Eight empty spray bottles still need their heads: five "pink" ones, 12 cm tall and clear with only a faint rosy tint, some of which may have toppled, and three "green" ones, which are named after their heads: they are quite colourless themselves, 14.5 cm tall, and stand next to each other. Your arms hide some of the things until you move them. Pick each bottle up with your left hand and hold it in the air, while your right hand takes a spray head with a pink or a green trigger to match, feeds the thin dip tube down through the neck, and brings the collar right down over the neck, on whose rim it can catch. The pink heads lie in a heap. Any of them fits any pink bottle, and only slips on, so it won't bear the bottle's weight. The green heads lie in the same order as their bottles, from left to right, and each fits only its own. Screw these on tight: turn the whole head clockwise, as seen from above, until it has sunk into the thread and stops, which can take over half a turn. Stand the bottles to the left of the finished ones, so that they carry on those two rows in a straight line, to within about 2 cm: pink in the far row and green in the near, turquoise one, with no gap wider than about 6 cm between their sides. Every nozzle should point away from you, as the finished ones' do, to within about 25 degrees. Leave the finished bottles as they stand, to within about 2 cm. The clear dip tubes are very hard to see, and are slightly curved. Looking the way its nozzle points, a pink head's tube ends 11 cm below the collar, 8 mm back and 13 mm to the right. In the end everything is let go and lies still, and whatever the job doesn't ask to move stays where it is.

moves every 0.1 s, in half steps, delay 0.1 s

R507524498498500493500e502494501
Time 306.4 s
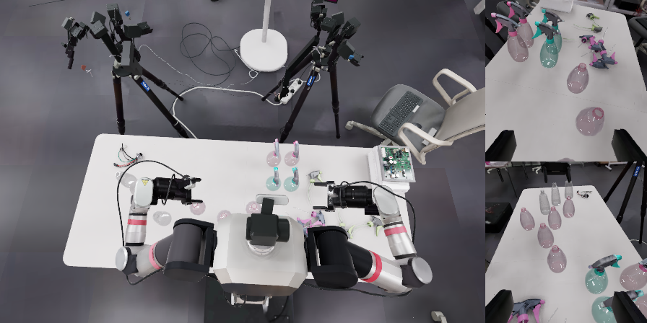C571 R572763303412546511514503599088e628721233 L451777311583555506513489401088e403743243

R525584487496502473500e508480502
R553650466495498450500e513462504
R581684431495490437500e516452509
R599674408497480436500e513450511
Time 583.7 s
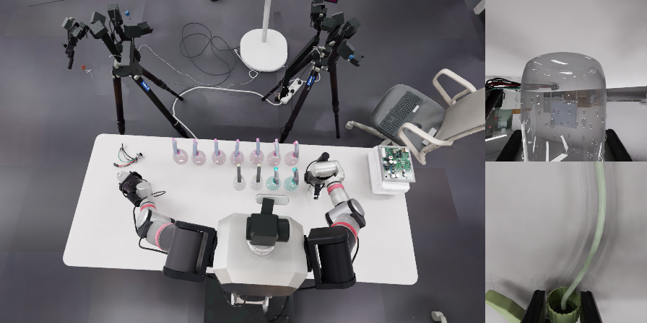C571 R594842340500600503400500508028e597750282 L340827341431553549442500418066e412750272

R500472500 L496470499
R500472500 L498470499
R503474499 L498470499
R503472499 L498472499
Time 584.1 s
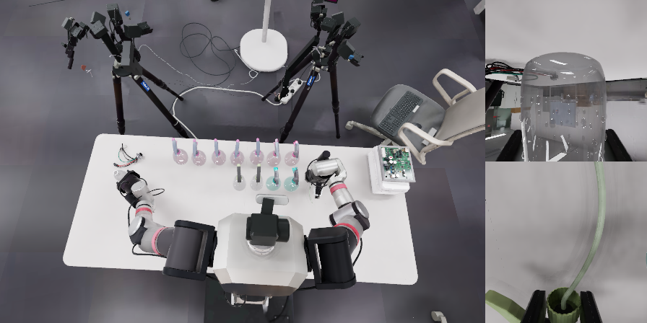C571 R594836340501600503400500508028e601749280 L339821341431553549442501418066e407747265

R500472500 L498472499
R500472500 L498472499
R502472501 L498472499
R502472501 L498470499
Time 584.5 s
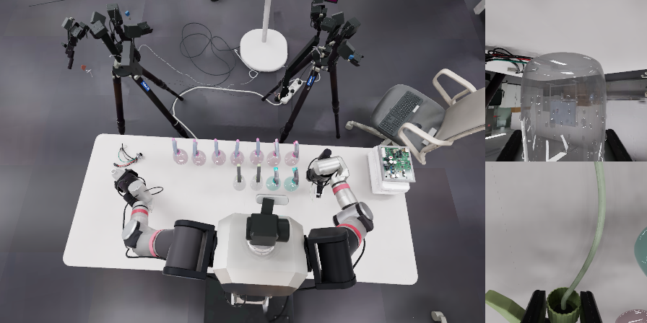C571 R594831340501600503400500508028e604748279 L339815341431553549442501418066e403744261

R500472500 L498470499
R501474498 L498470499
R502472501 L498470499
R502484501 L498482499
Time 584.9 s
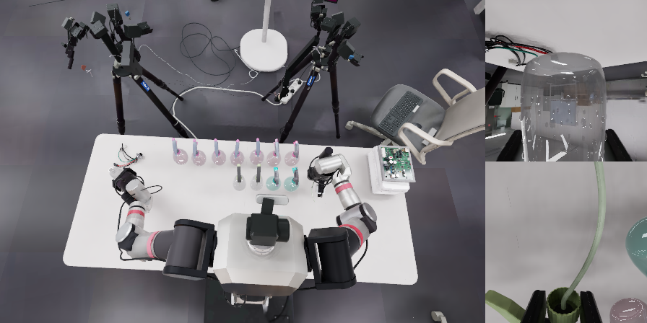C571 R594825340501600503400500508028e606746278 L339809341431553549442500418066e401741259

R500494500 L498494499
hold
hold
hold
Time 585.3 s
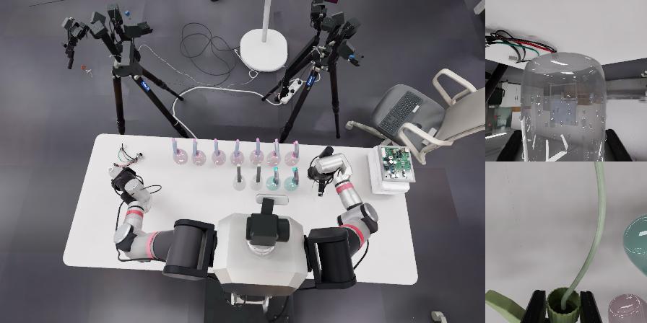C571 R594824340501600503400500508028e607745278 L339809341431553549442500418066e400740258

hold
R491484508503494505490e504496499
R463442530511476518490e515486499
R432388550524454531490e528474498
R412346552533438536490e534466498
R411332535536432532490e535464496
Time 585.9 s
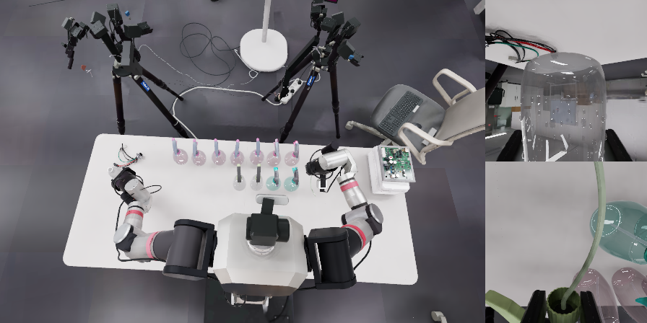C571 R582804348478597514404482477028e611742277 L339809341431553549442500418066e400740258

R426352514534438526490e528468496
R455402502523460514490e520478496
R484462499510484503490e509490499
R496492499
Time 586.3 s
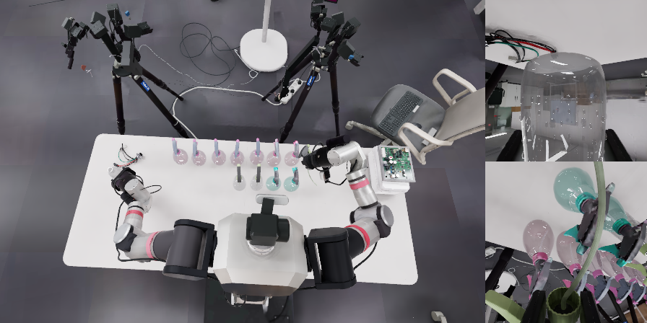C571 R571783349462590520419478446028e615737277 L339809341431553549442500418066e400740258

hold
hold
hold
R488502498501496504490e498504499
R453502489503484511490e489514501
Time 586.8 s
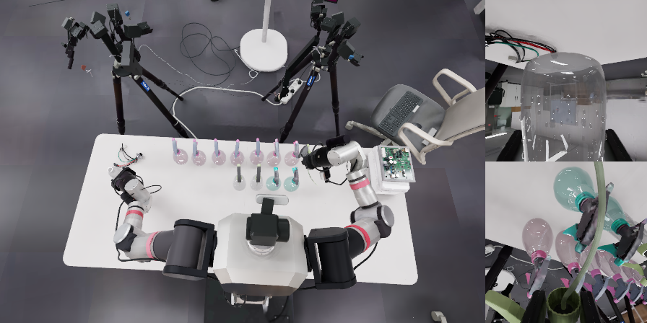C571 R571782349461590520420478444028e614738277 L339809341431553549442500418066e400740258

R407502476505470523490e479526500
R364494461511458533490e470536501
R337482446514450542490e461542498
R320464432518444550490e452548499
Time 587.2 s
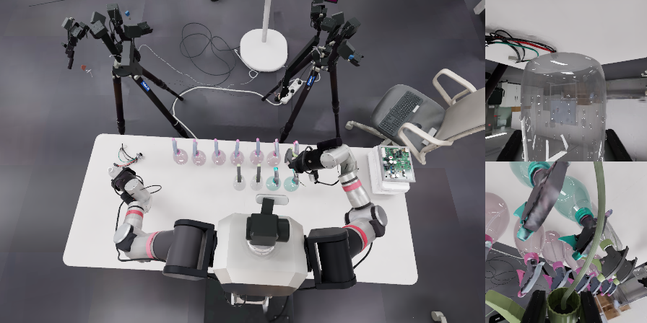C571 R545781342438577511446468422028e609743277 L339809341431553549442500418066e400740258

R316444420522442555490e446550497
R321420411527446561490e440548496
R334402407530450564490e439546493
R358390406529458566490e437542493
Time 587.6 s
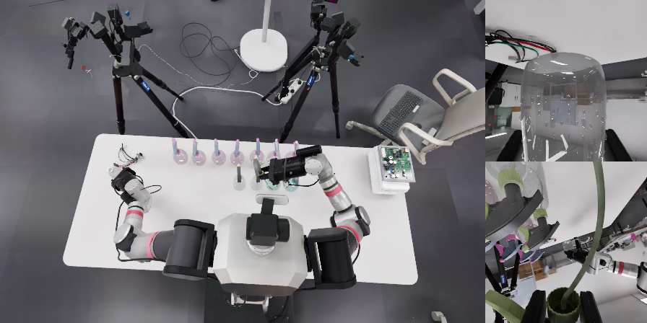C571 R508765324410543492495473404028e598753276 L339809341431553549442500418066e400740258

R384386410526464563490e440536491
R410390421522472555490e444528492
R432402436518480548490e452522493
R456424452513488538490e464516493
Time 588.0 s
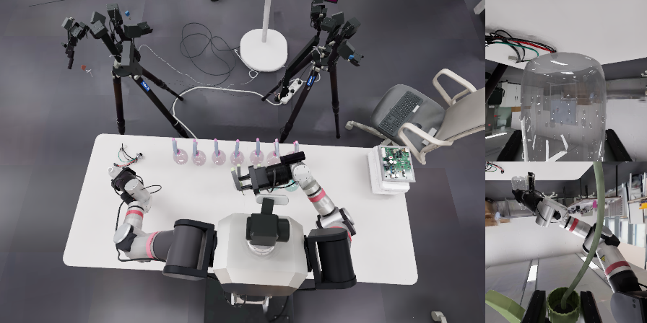C571 R489743308403507476523495403028e588759275 L339809341431553549442500418066e400740258

R478456472508494521490e479510493
R491484489504498508490e492504498
R497496497
hold
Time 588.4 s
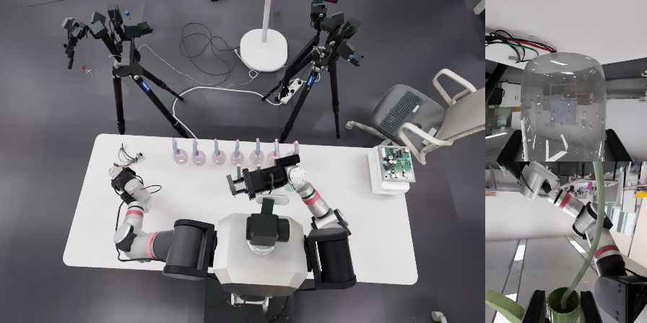C571 R486737304403498474526501403028e584760274 L339809341431553549442500418066e399739258

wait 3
L518496516499514504490e496494499
L568490555495546509490e487484494
L643496584488584513490e480472491
L708518566479608512490e476464488
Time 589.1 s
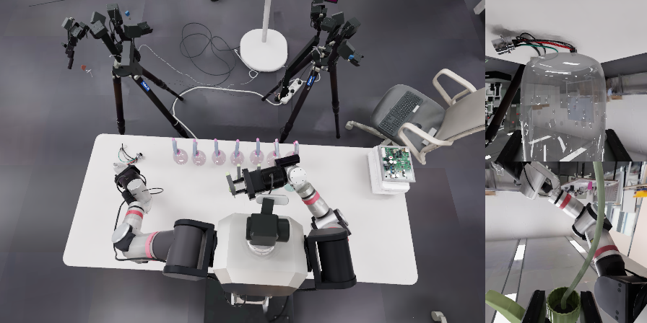C571 R486737304403498474526501403028e584760274 L354807351447551567419493441066e397736257

L734542516472612508490e476460488
L710550468472594504490e480464491
L635538457481560500490e487476494
L556518476492524499490e494490498
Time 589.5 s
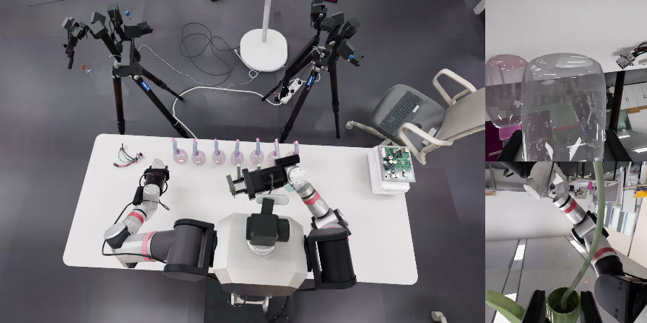C571 R486737304403498474526501403028e584760274 L395815350494563578401486505066e394730255

L511504493
hold
hold
hold
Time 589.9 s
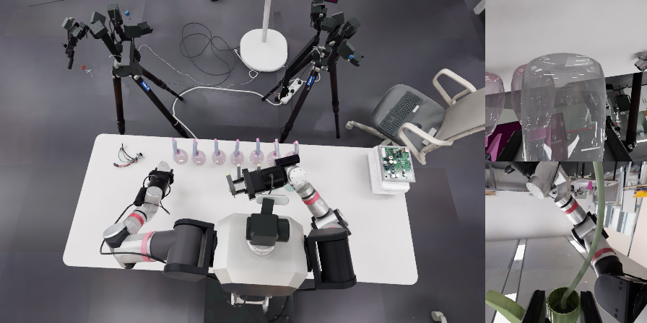C571 R486737304403498474526501403028e584760274 L396816349496563577401486507066e393730255

hold
L527502500499510497490e500502500
L602502495499532491490e503506499
L695496481499562483490e505510497
L766484449497586476490e507514498
L792464409500598475490e509514499
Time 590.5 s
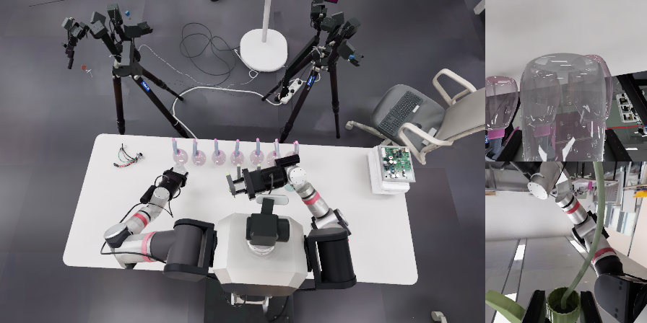C571 R486737304403498474526501403028e584760274 L432815343533563570411496546066e394731255

L782444374504602476490e509518497
L741436350506598481490e509518497
L684436351509588486490e509514499
L626446375507568490490e506510500
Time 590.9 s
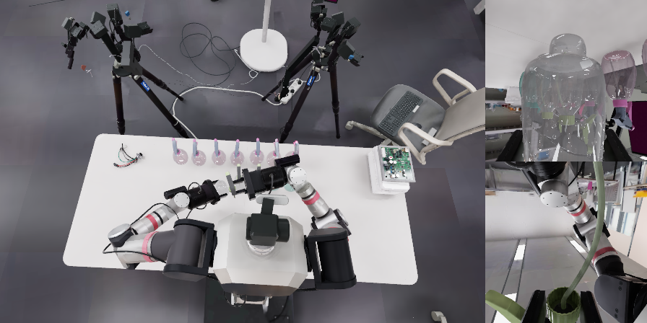C571 R486737304403498474526501403028e584760274 L482803313579554530463502593066e396734254

L569466423506540496490e504506499
L526486471503516499490e503504499
L508496496
hold
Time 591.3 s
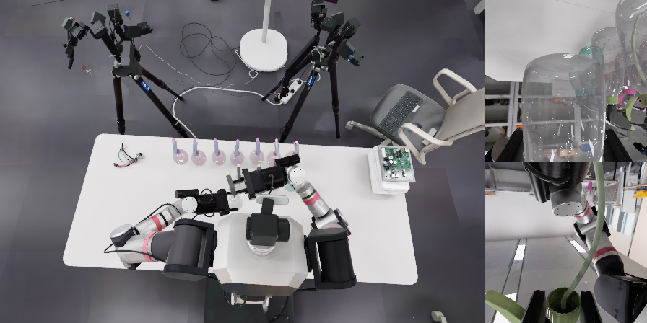C571 R486737304403498474526501403028e584760274 L490799303584552517480501598066e396735254

hold
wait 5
R502508501
R503516499
R503520499497498501490
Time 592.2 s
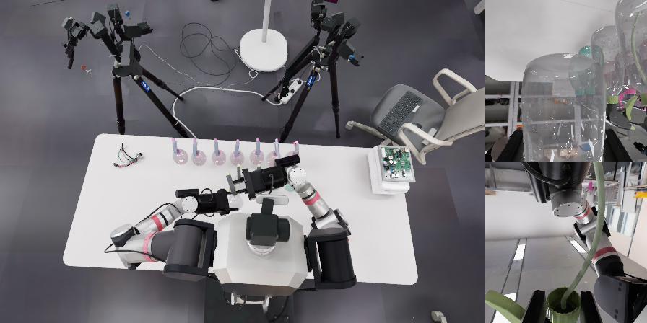C571 R486738304403498474526501403028e584761273 L491799304584552517480500598066e396735254

R501520498
R500520500
R500518500
R499520502
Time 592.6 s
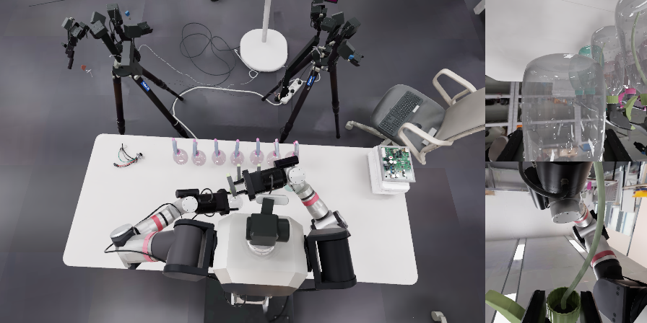C571 R486742304404498474526501404028e583761272 L491799304584552517480500598066e396735254

R499522502
R498524506
R495524509
R495524509
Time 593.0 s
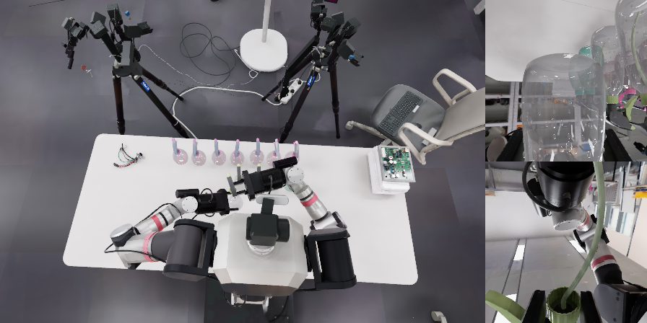C571 R486747306404498474526501404028e582762271 L491799304584552517480500598066e396735254

R497524510
R498526508
R496526507
R496526505
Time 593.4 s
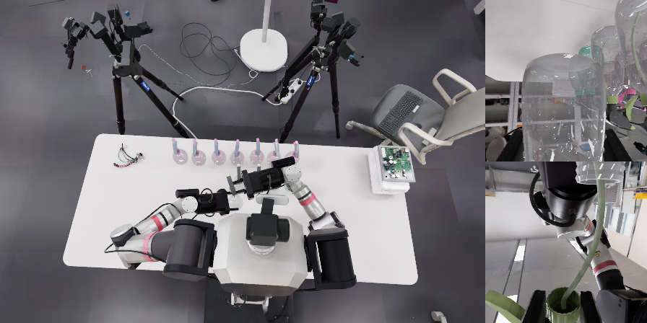C571 R485752307404498474526501404028e581762271 L491799304584552517480500598066e396735254

R499526504
R499516502e507496504
R500514500e509496505
R502518501
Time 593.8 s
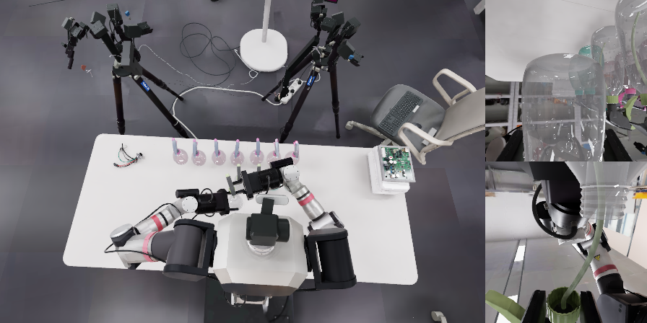C571 R485756308404497473527501404028e581762271 L491799304584552517480500598066e396735254

R500518500
R501516498
R501516498
R501516498
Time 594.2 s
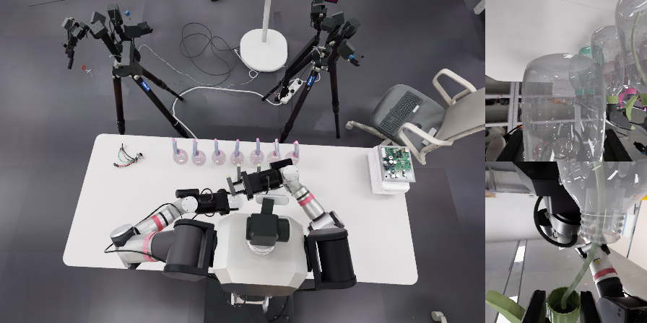C571 R485760308404498474526501404028e581762271 L491799304584552517480500598066e396735254

R501512498
R501512496
R501512496
R499510496e508496502
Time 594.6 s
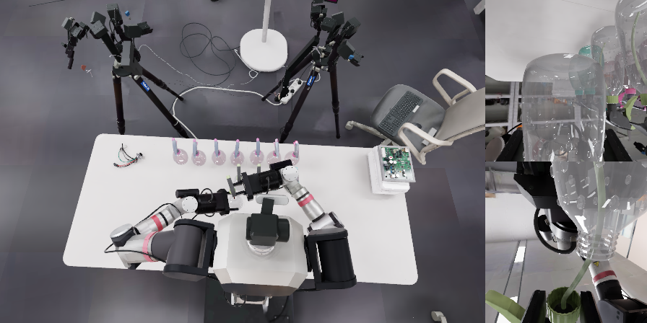C571 R485762308404498474526501404028e581763271 L491799304584552517480500598066e396735254

R499508497e509496505
R502510501
R502508501
R501506498
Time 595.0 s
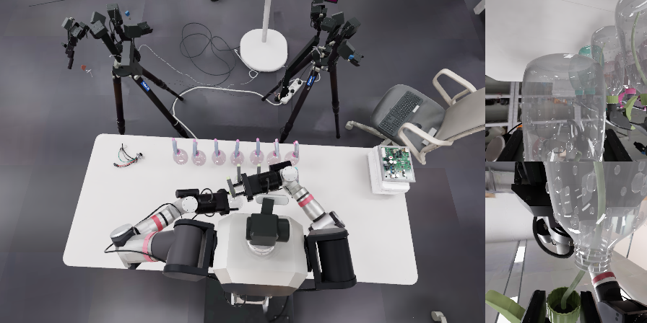C571 R485764307404498474526501404028e581762271 L491799304584552517480500598066e396735254

R501504496
R501506498
R501506498
R501506498
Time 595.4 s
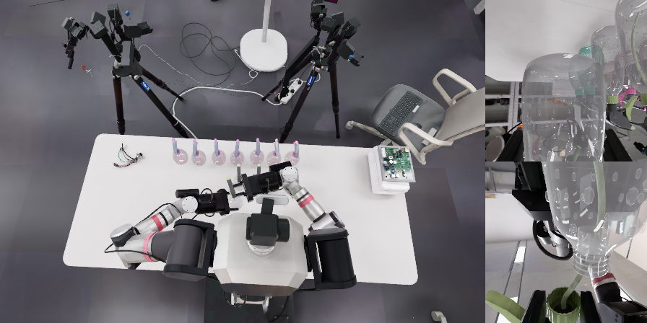C571 R485765307404498474526501404028e581762271 L491799304584552517480500598066e396735254

R501506496
R501506496
R501506496
R501506498
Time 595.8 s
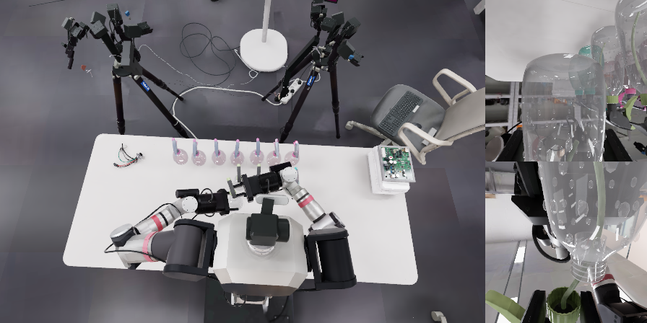C571 R485766307404498474526501404028e581763270 L491799304584552517480500598066e396735254

R501506498
R501506498
R501504498
Re507496504
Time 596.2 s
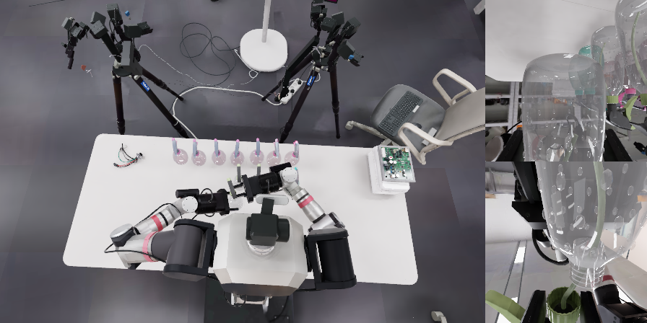C571 R485767307404498474526501404028e581763270 L491799304584552517480500598066e396735254

Re507496504
hold
hold
hold
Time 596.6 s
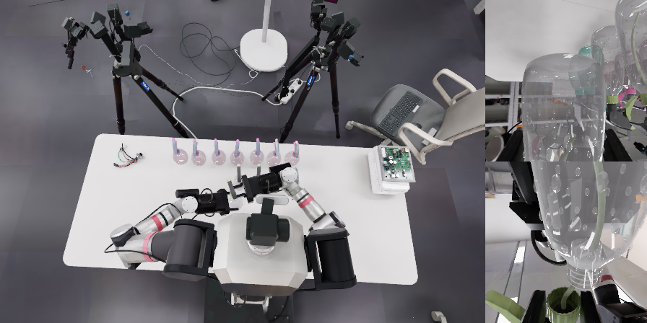C571 R485767306404498473527501404028e582762270 L491799304584552517480500598066e396735254

hold
R502504494
R504510489
R503508490
R503508490
R503510490
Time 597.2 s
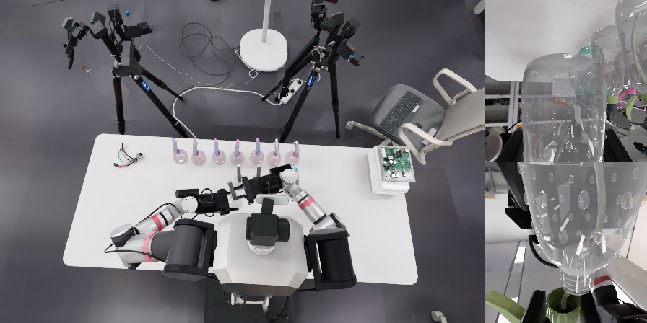C571 R486768305404497473527501404028e582763269 L491799304584552517480500598066e396735254

R503510490
R504510493
R504510493
R502510492
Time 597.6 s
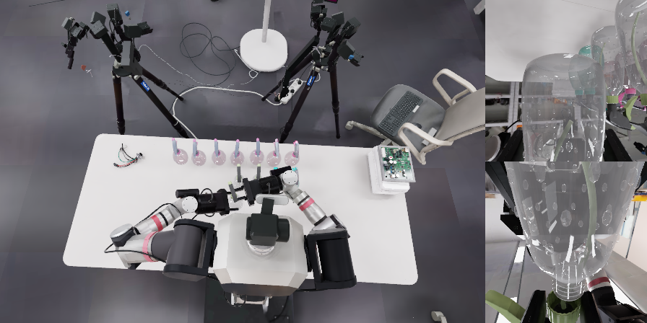C571 R487770304404497474526501404028e583763268 L491799304584552517480500598066e396735254

R502508494
R501510496
R501510496
R499508496
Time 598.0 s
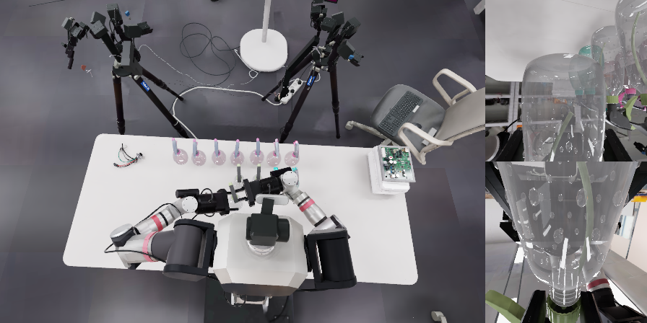C571 R487772303404498474526501404028e583763267 L491799304584552517480500598066e396735254

R499506497
R499506497
R499506497
R499504497
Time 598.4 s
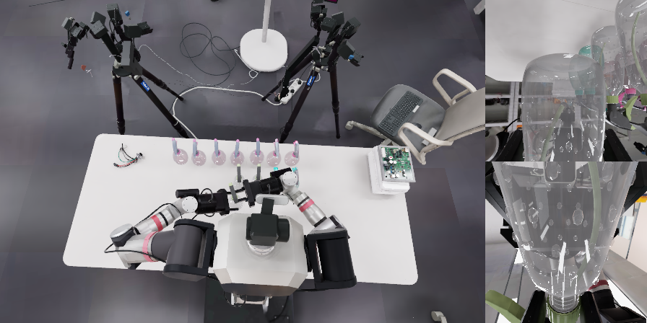C571 R487773303404498474526501404028e582763267 L491799304584552517480500598066e396735254

R499504497
R501504498
R501506498
R501506498
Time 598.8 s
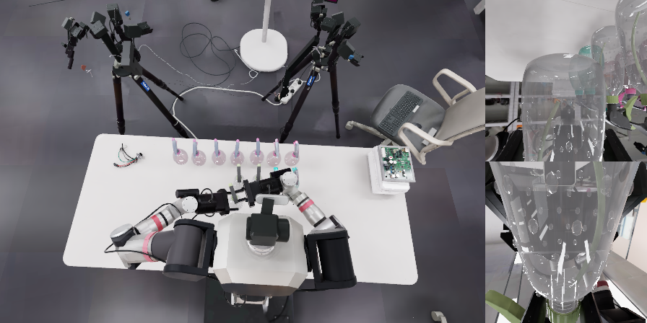C571 R487774303404498474526501404028e582763267 L491799304584552517480500598066e396735254

R499506497
R499506497
R498504499
Re506496506
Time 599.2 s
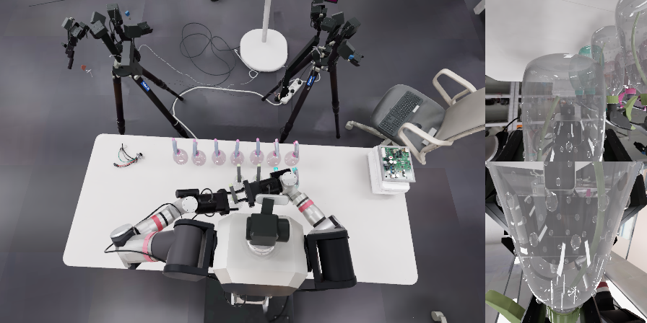C571 R487775303404497474526501404028e582763267 L491799304584552517480500598066e396735254

Re506496506
hold
hold
hold
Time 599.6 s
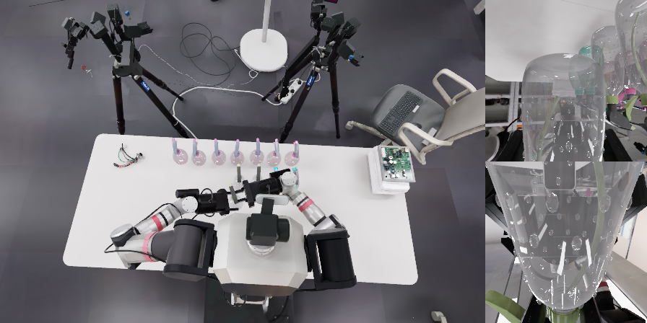C571 R487775303404497473527501404028e582763268 L491799304584552517480500598066e396735254

R501502498500500500514
R501500498500500500512
R501500498500500500510
hold
hold
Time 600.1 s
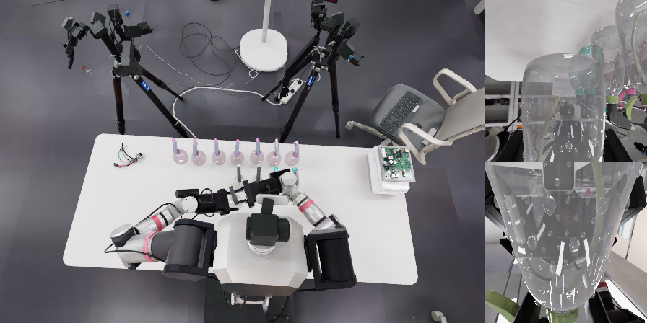C571 R487776303404497473527501404038e583763268 L491799304584552517480500598066e396735254

hold
R511500504
R521500507
R517500505
R515500505
R517498505
